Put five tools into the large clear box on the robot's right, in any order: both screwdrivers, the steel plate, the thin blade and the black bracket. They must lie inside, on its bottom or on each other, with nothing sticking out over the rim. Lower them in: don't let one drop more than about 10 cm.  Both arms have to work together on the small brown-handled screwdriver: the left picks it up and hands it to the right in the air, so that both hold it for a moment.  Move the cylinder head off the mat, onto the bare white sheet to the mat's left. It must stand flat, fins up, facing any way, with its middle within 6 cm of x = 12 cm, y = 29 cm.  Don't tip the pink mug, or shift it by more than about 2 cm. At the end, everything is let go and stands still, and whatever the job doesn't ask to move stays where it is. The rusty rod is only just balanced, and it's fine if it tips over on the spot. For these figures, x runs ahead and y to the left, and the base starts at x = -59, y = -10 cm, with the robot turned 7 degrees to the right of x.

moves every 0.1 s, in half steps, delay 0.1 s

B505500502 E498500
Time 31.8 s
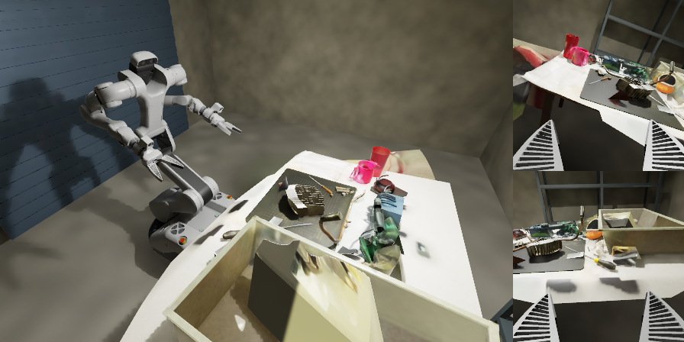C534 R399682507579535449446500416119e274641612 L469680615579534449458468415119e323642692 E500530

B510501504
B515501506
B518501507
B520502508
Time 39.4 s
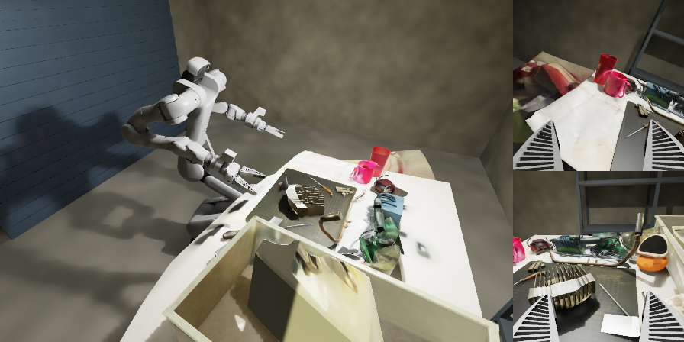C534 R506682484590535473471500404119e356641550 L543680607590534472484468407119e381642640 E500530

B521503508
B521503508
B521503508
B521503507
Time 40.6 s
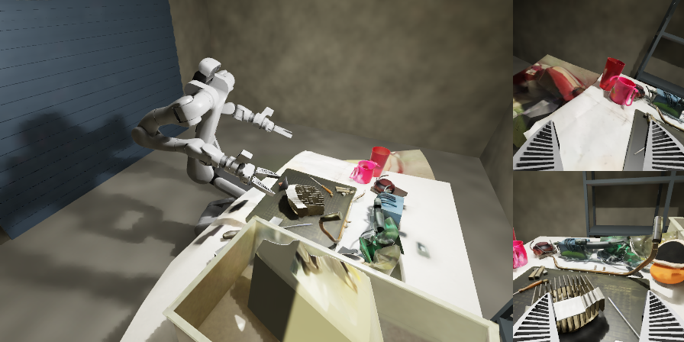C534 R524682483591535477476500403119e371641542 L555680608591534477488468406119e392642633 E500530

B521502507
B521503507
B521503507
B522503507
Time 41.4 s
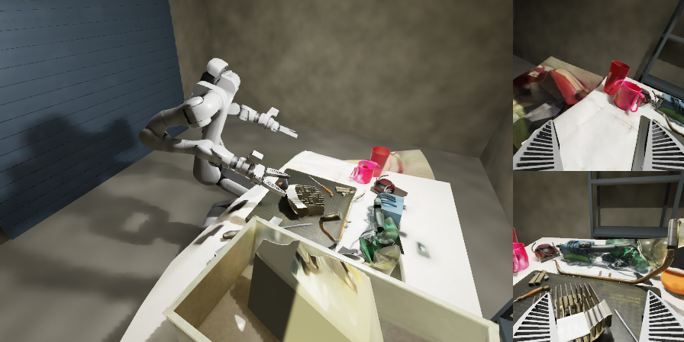C534 R536682483591535480479500402119e381641537 L563680609592534479491468406119e399642629 E500530

B521503507
B521503507
B521503507
B517502505
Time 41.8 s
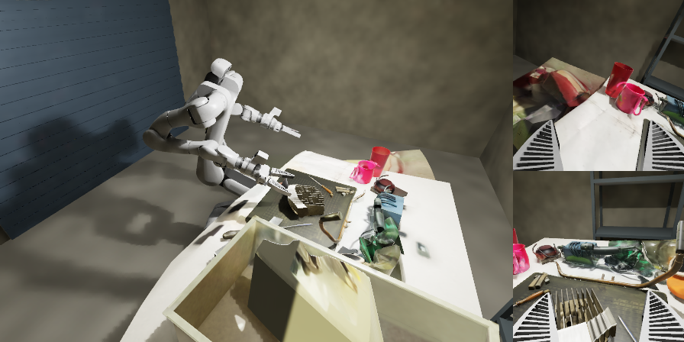C534 R542682483592535481480500402119e386641536 L567680609592534481492468406119e403642627 E500530

B512502503
B507501502
hold
hold
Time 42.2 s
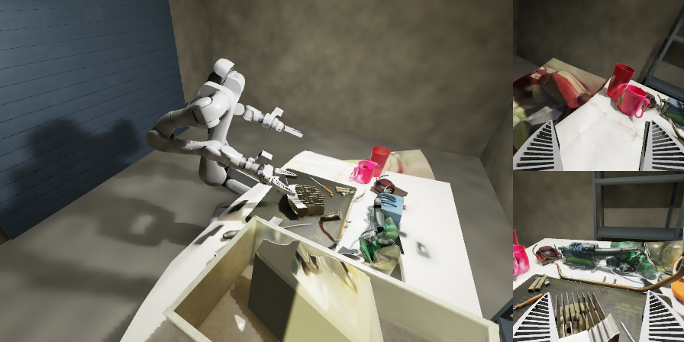C534 R545682483592535482480500402119e389641534 L569680609592534481493468406119e405642627 E500530

hold
hold
R509500494500498502460 L501500496502504500460
R520502488499498506460 L502500489504508499460
R543502478498494513460 L504502477508516499460e515510568
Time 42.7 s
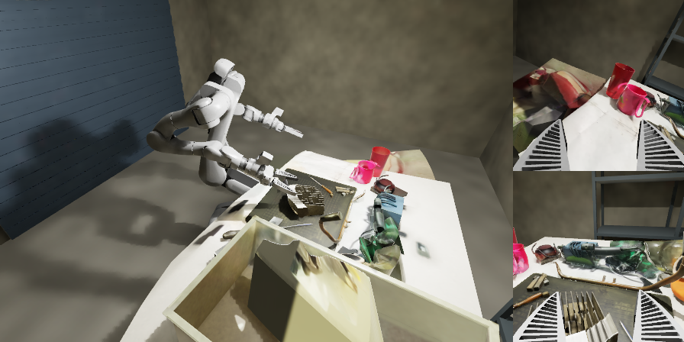C534 R546683481591538482481499402075e393648531 L569681609592534480490469405074e406642630 E500530

R559500469499490516480 L506502468512522498471e525514589
R547490481499494508491 L505502475510516498481
R551486480497494507500 L505502475510514498500
R556500471499492514500 L505504471512520500500
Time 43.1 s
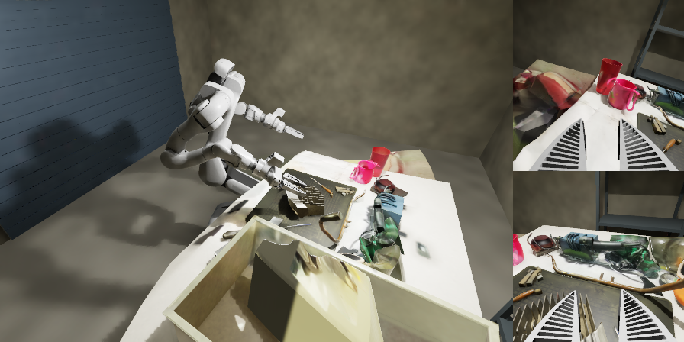C534 R555685476587547486486497401054e411668519 L570681604590534472479476405045e410645641 E500530

R568494463497490517500 L506504468514524499500e536518561
R549488477498494509500e596538391 L506498477508514499500e524508544
R546490473496492513500e558492331 L505500473510516498500
R552504460496490523500 L506506464514524497500
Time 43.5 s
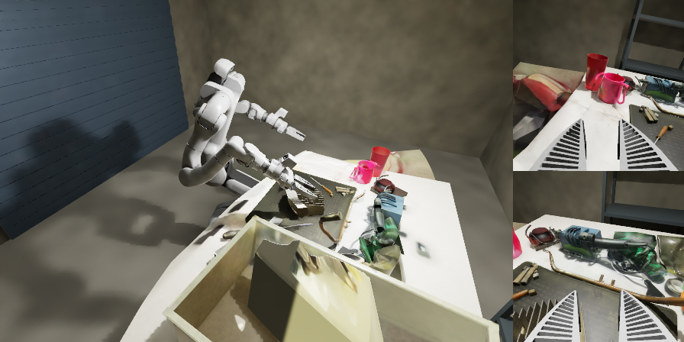C534 R564684473584553491492496400054e432678497 L571682599585537463467484407045e416648650 E500530

R552502452495490525500e589430266 L506504468512522498500
R557496436492488534500e619396252 L508504464514524497500
R562490428492486542500e640360254 L508504456518532499500
R561482422488484547500e646320269 L511504451520534496500
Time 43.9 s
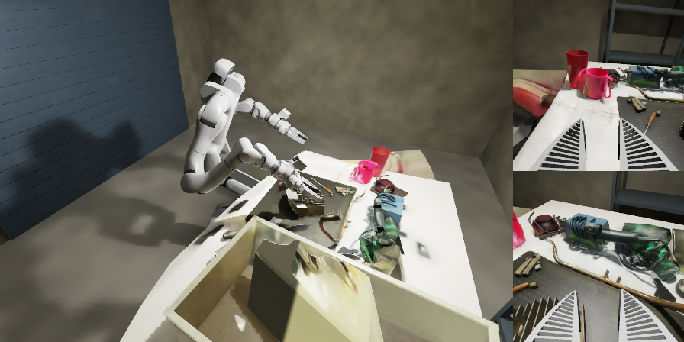C534 R571689472577564499501496400054e444668470 L572683591578541452450494414045e427652660 E500530

R556478416487484549500e641288297 L513502451520534496500
R550470407484488548500e629272338 L512504453522536496500e607504572
R548464406483490542500e629302397 L514502453522536496500e612494569
R550454409486490533500e626338444 L512504453522534496500
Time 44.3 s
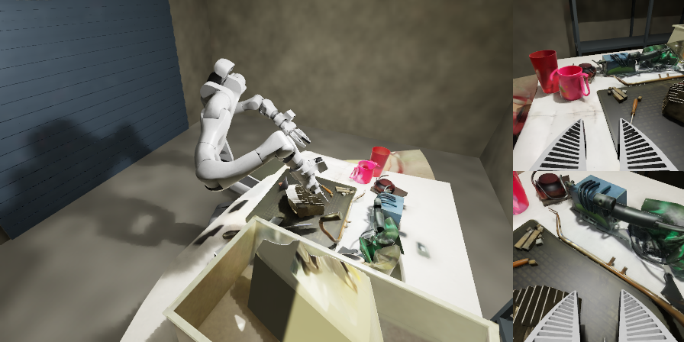C534 R578693467553585504516495401054e465643444 L574684581565547440430507429045e447653672 E500530

R552454431490488532500e626338467 L512502455522534496500
R555454435490486536500e633318482 L512502453522534496500
R558452426491484540500e645300502 L514502455522534496500
R556456404488484545500e650290517 L514500457522534496500
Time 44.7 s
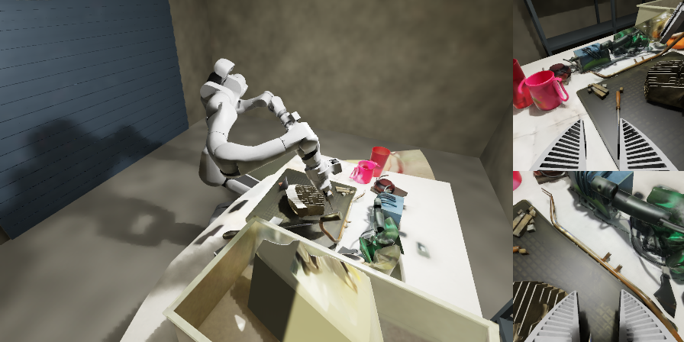C534 R583695466539592508526497403054e482626440 L576686571550555433415517450045e470649681 E500530

R553458380485484550500e658298538 L519498460521534494500
R541446370481490540500e626314534 L516496479513520495500
R530430366479496528500e591332528 L514490497505506495500
R527418373479500516500e554358518 L502496498
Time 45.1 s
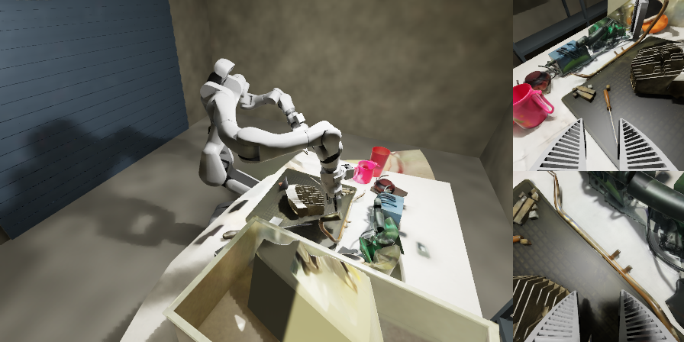C534 R586700463520597511533504406054e496612443 L578686566542561432409523465045e488643684 E500530

R534434374482500512500e549392523 L499502484506512499500
R544460398489500508500e553434533 L501504471512522500500
R540488444495498505500 L512496475513522495500
R527518456497496507500 L517490481513520494500
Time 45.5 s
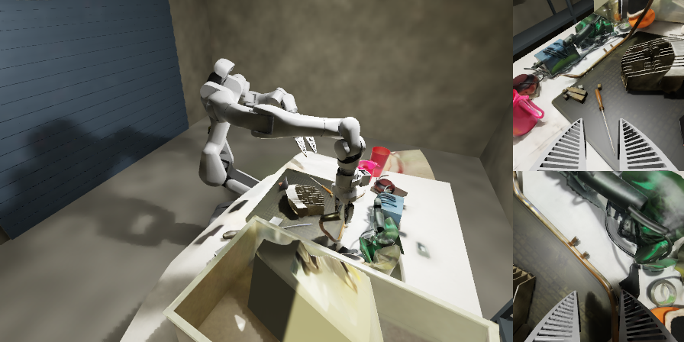C534 R590695443511599503533499405054e506600448 L577688562533565432406524477045e496638684 E500530

R517538450498498509500 L510494478513522495500
R513546449498500509500 L514490479513522494500
R510554453497498507500 L518488478515526491500
R510560455497498507500 L516490475517530493500
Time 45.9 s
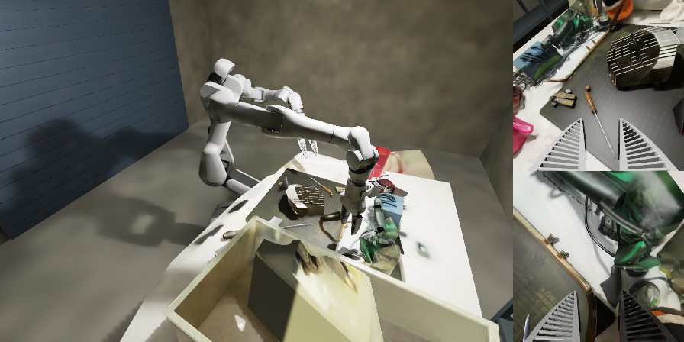C534 R593702432506600502533500406054e514604455 L576691557522572434403526497045e509631681 E500530

R503540475 L521482484509518492500
R500530490 L523476481508520490500
R500528490 L505500475515530495500
R499520492 L512488467517534493500
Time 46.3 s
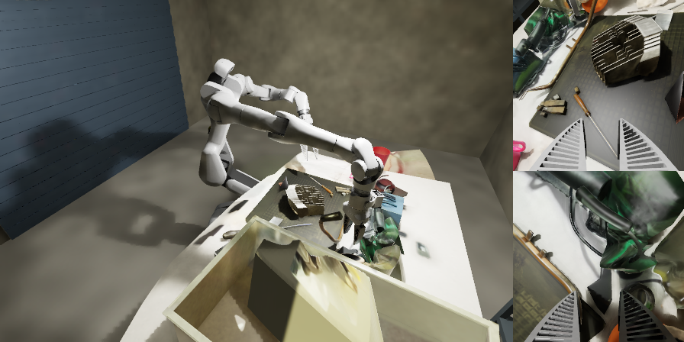C534 R595708428504600501533500406054e519611460 L576692553511578439405527517045e522627676 E500530

R496512499 L515482463517534491500
R496504499 L513482461517534491500
R498504498 L511486461515534493500e571456444
R498504498 L511488461515534493500e568448441
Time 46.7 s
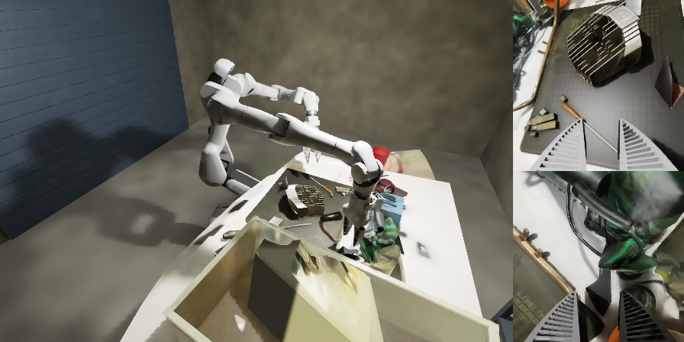C534 R595709428504600501533500406054e520612461 L575694547499586449414525544045e537623665 E500530

R498504498 L516484465517534491500
L512486463517536491500
L505492462517536493500
L503494463517536495500e552416419
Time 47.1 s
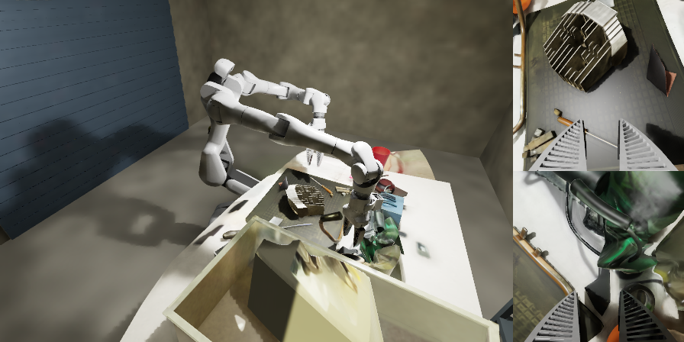C534 R594710428504600501534500406054e520613461 L576695541491592462428520567045e548613651 E500530

L509486462517536493500
L519480460515534491500
L507488460517536493500
L507488474509522494500e512432431
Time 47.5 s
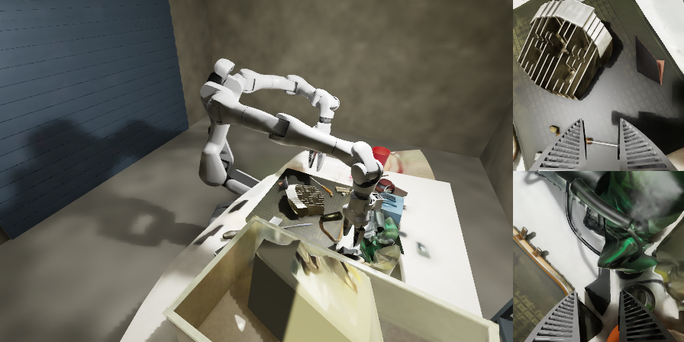C534 R594710428504600501534500406054e520613461 L576696536486596478447511584045e556600634 E500530

L507486474507518495500
L508492476509520496500
L498500476512522498500
L499496484506514499500e494460446
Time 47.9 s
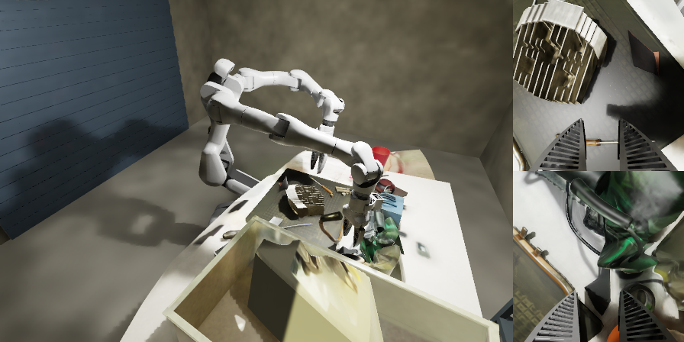C534 R594710428504600501534500406054e520613461 L577696532485598486459506591045e557591621 E500530

L499494486504512497500
L503494485506512497500
L499500486508514499500e490478447
L498502488508514499500e488474447
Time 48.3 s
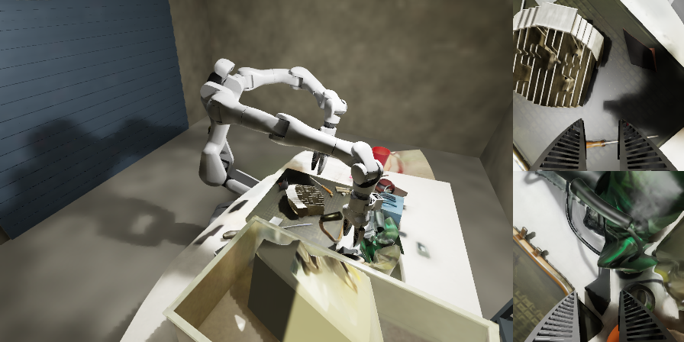C534 R594710428504600501534500406054e520613461 L577696530485599492467502594045e556586611 E500530

L501494484504512497500
L499496484504510497500
L497502494504506499500e491486473
Le493488485
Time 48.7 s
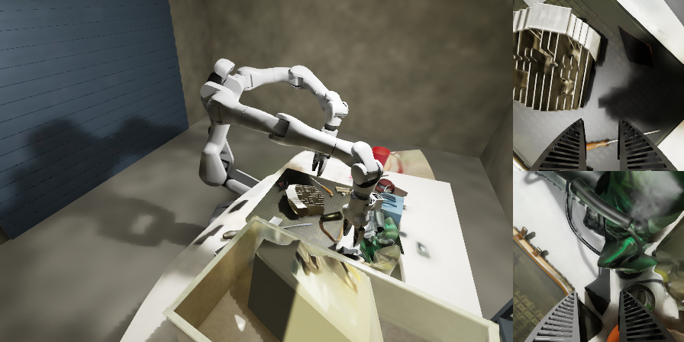C534 R594710428504600501534500406054e520613461 L577696528485599497473499596045e554584604 E500530

L501494496
L499496496
L499498496
L497500496
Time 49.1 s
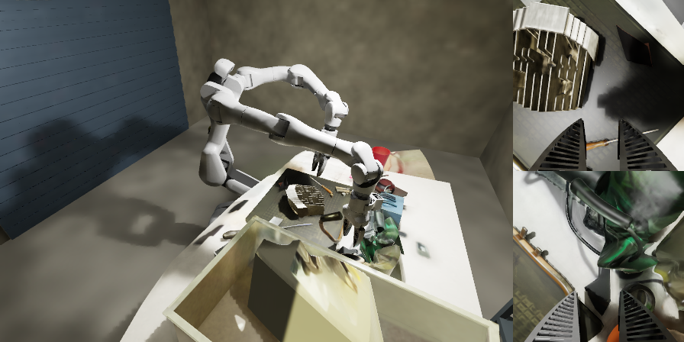C534 R594710428504600501534500406054e520613461 L577696528486599497473499596045e554583603 E500530

hold
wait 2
R500508500
R500516502
R501530504
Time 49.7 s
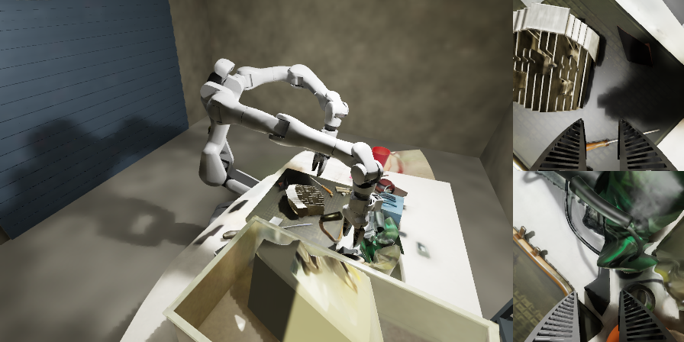C534 R594711428503600501534500406054e520614462 L577696528486599497473499596045e554583603 E500530

R503540506
R503542508
R503538508e513548536
R506530509e513544536
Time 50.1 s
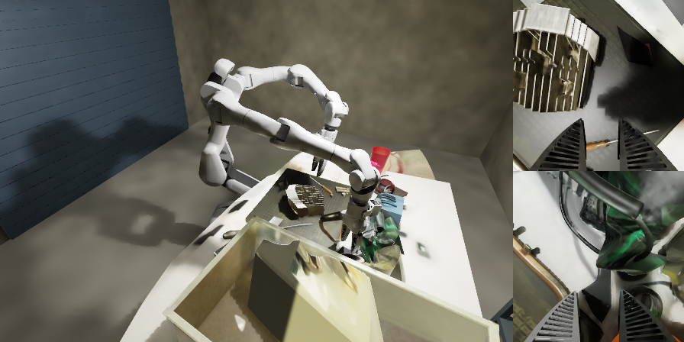C534 R596717429505600500535499407054e521620465 L577696528486599497473500596045e554583603 E500530

R486534501e507534525
R484530501503504504500
R499516504
R505514505e498504502
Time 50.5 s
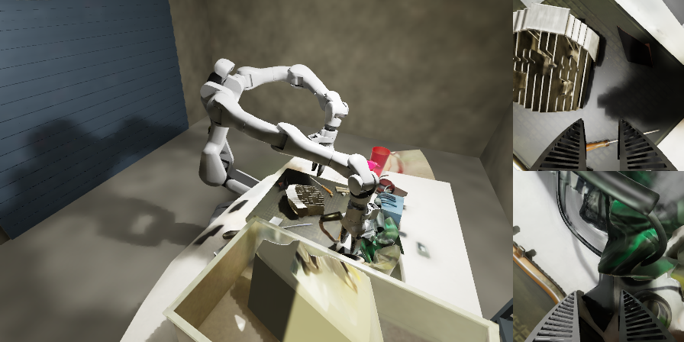C534 R594722428504600501533499406054e523626470 L577696528486599497473500596045e554583603 E500530

R503510506e497498494
R499510504e494496489
R498508502e494494487
R498506502e491492483
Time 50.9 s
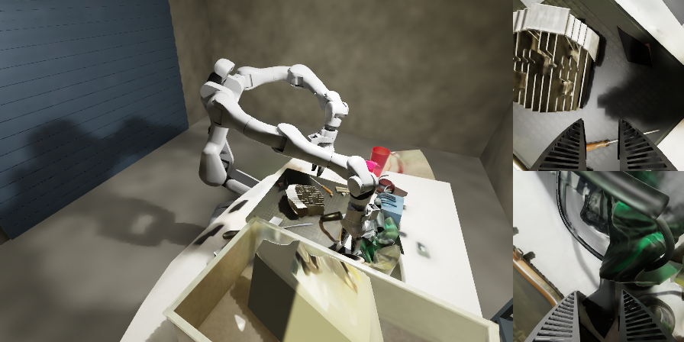C534 R593725429503600501534500406054e523628472 L577696528486599497473500596045e554583603 E500530

R508494499e495490487
Re494492487
R500502502e494492487
Re494494487
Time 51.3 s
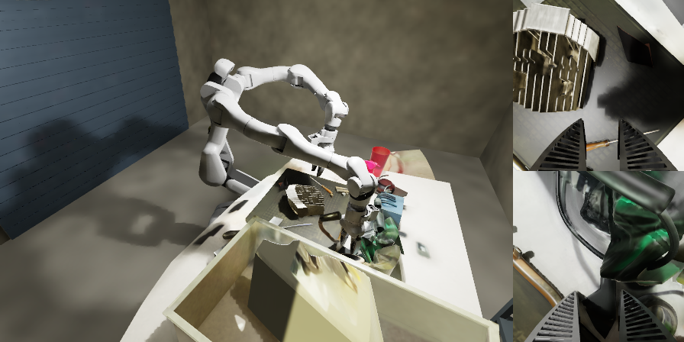C534 R595724429505600501534499406054e523628472 L577696528486599497473500596045e554583603 E500530

R500504500e494494487
R500504500e494496489
R506502497e497496492
R506502497e497496492
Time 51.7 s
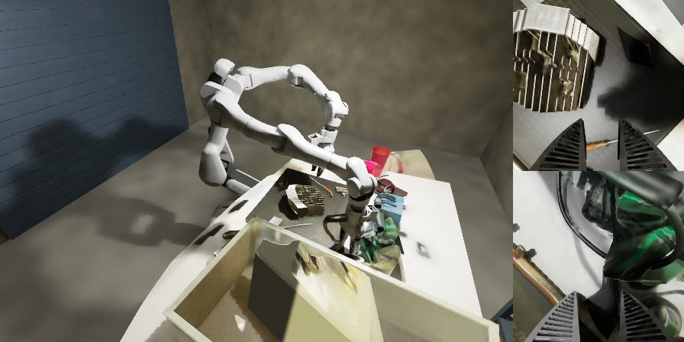C534 R594725429504600502534500406054e523628472 L577696528486599497473500596045e554583603 E500530

R504502497e497496492
R504502497e497496492
R504502497e497496492
R502502498e497496492
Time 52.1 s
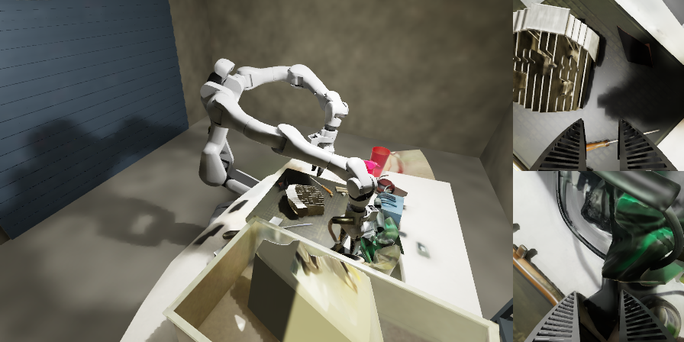C534 R594725429504600501534500406054e523628472 L577696528486599497473500596045e554583603 E500530

Re497496492
Re497496492
Re497496492
Re497496492
Re497496492
R500498500500500498495
R500496500500500498495
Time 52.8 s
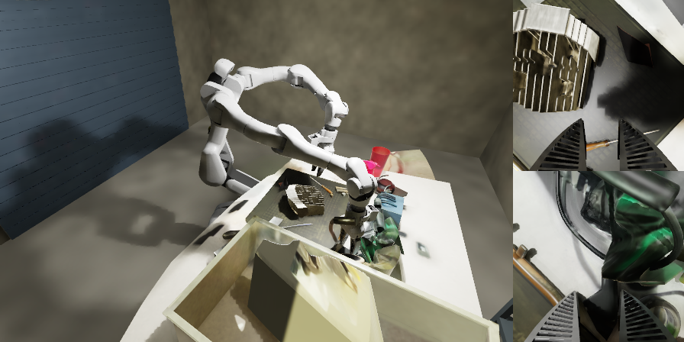C534 R594725429504600502534500406052e522628471 L577696528486599497473500596045e553583603 E500530

R502496500499500496490
R502498498497500496490e476488456
R500500500500500500500 B500500500
R500500500500500500504
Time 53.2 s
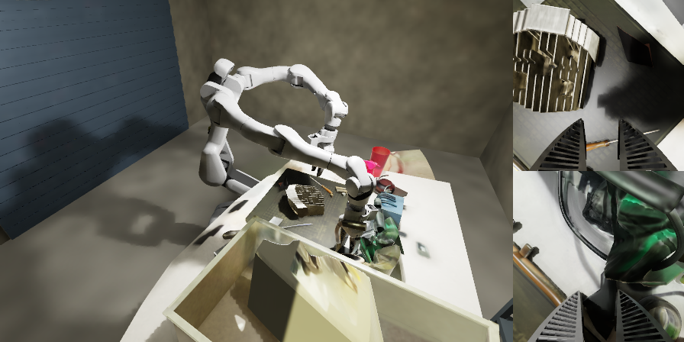C534 R594725429505600501534500406044e520626466 L577695528486599496473500596045e553582603 E500530

R505502503
R503498504
R503496504
R503498504
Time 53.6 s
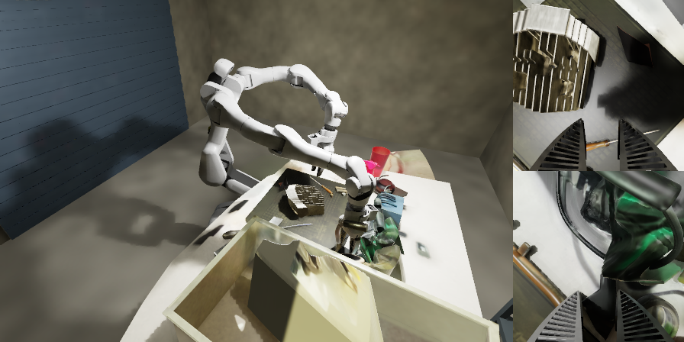C534 R594725428505600500534498406046e520626467 L577695528486599496473500596045e553582603 E500530

R503498504
R503498504
R503498506
R503498506
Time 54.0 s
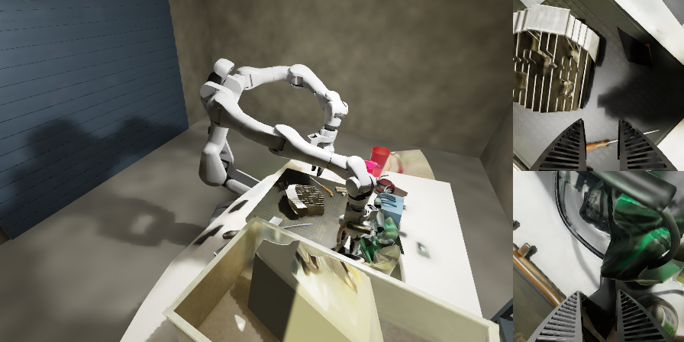C534 R594725428505600500533498406046e520626467 L577695528486599496473500596045e553582603 E500530

R501500504502500500495
R501500504502500500495
R503500504500500500490
R503500504500500500495
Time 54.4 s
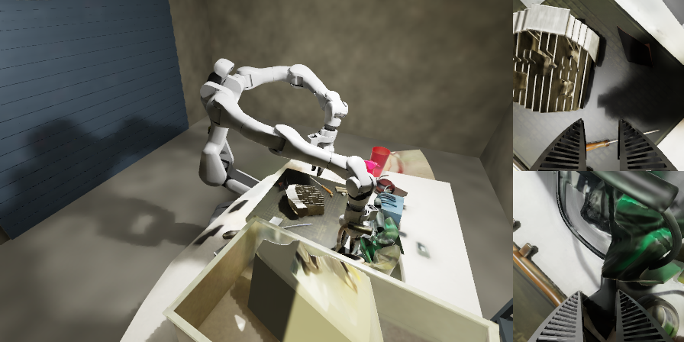C534 R595725429505600500534499406043e520626467 L577695528486599496473500596045e553582603 E500530

R500494500500500500490
R497490496500500500495
R493474497500500500495
R490460500500502500495
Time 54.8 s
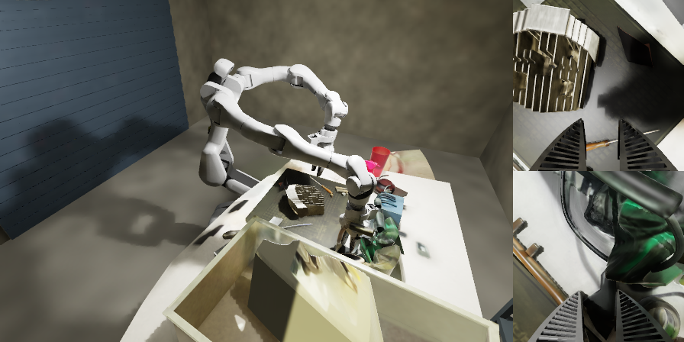C534 R594723430505600501535499406043e518624464 L577695528486599496473500596045e553582603 E500530

R487438508500502500505
R484424515
R486414535
R490412547
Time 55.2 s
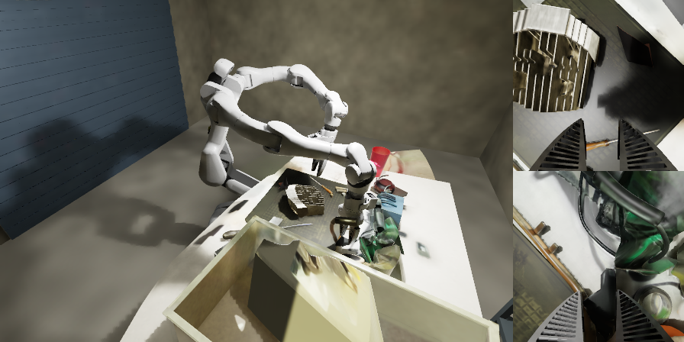C534 R591709435505600502535500406043e514616456 L577695528486599496473500596045e553582603 E500530

R498420553
R502426557
R502438553
R497448547502500498500
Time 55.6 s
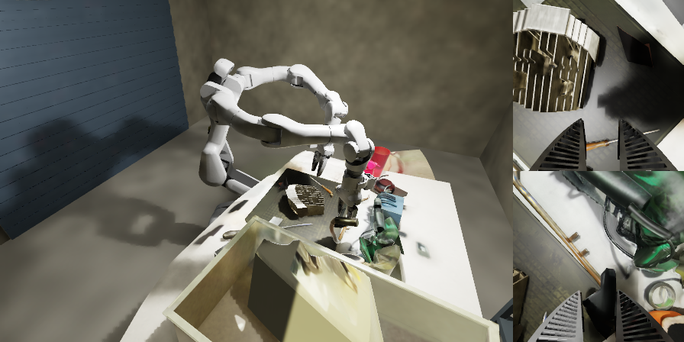C534 R590696447504600502534501406043e511607452 L577695528486599496473500596045e553582603 E500530

R494444534501496494500
R489442530502494491500
R472446525507494493500
R462448523511492492500
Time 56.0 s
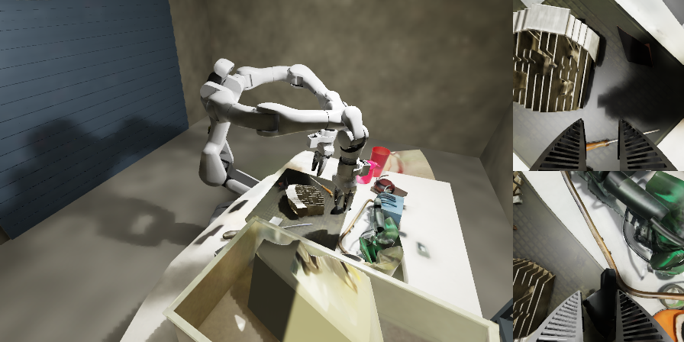C534 R587686456508599506538503408043e505598448 L577695528486599496473500596045e553582603 E500530

R442450519516490489500
R428452517520488488500
R429454513520488486500e386486456
R439456509518488487500e393494469
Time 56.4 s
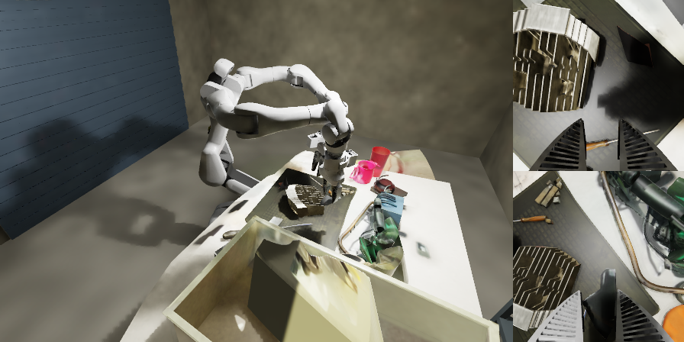C534 R572680459512597519546512412043e489596439 L577695528486599496473500596045e553582603 E500530

R466450512516490485500
R474466505510492490500
R486486501505496495500
R500494500
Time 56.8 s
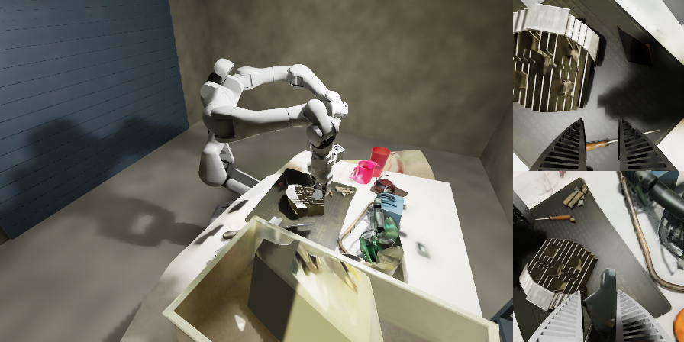C534 R565672462517594529552516416043e476596436 L577695528486599496473500596045e553582603 E500530

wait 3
B499496494
B498491489
B497487484
B496483482
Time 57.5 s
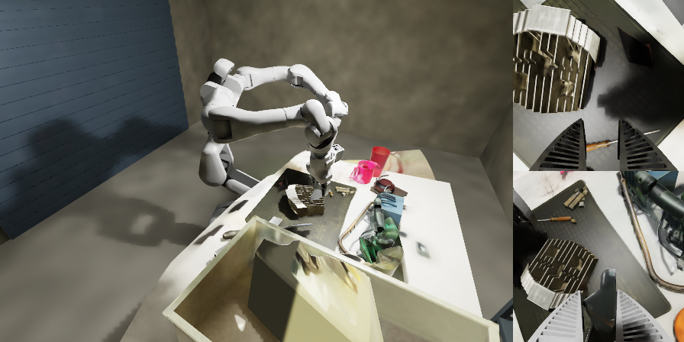C534 R564672460518594528551516416043e473596435 L576695526486599497474500597045e553582601 E500530

B496481481
B496480481
B496480481
B496480482
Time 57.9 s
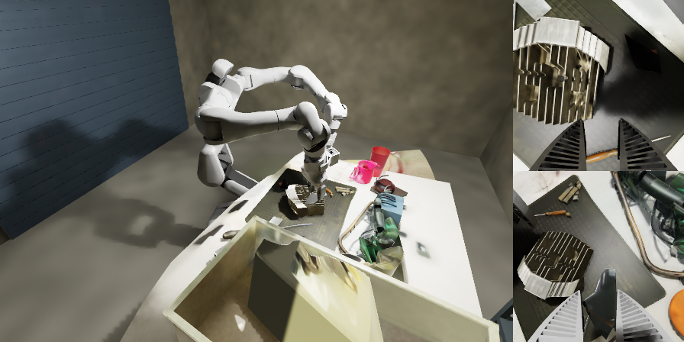C534 R558672453519594528548516414043e466596433 L573695519486599497478500598045e553582595 E500530

B496480482
B496480482
B496480481
B496480481
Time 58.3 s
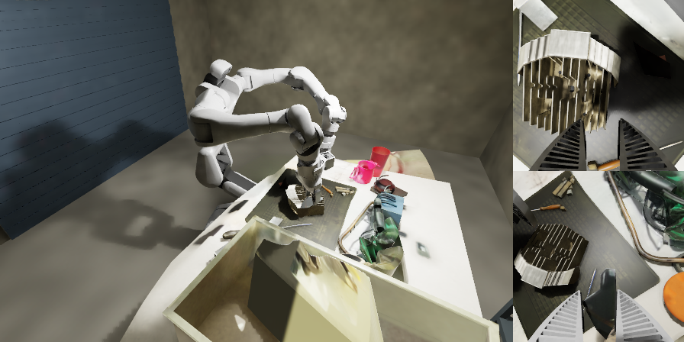C534 R553672447520594527545516412043e460596430 L570695512486599498482500598045e553582589 E500530

B496480481
B496481481
B496481482
B496481481
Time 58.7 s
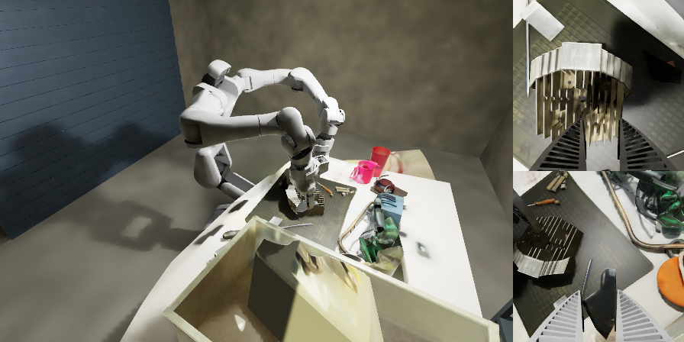C534 R546672441521594526541516410043e453596427 L566695506486599498485500599045e552582583 E500530

B496480481
B496480481
B497484487
B498489493
